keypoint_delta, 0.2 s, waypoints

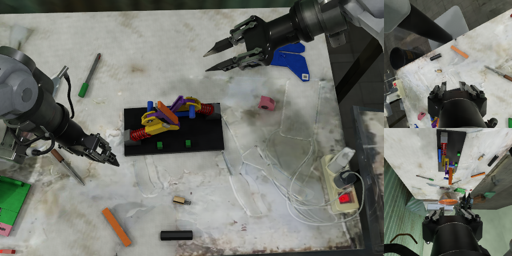R 34 667 387, -85 52 -11, 15 2 -99, 30. L -174 814 233, 38 91 -14, -87 41 28, 37. Camera 996, 0 94 35, 100 0 0

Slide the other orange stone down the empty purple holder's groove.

R501499501499501504500501495 L491530479473501480490509511
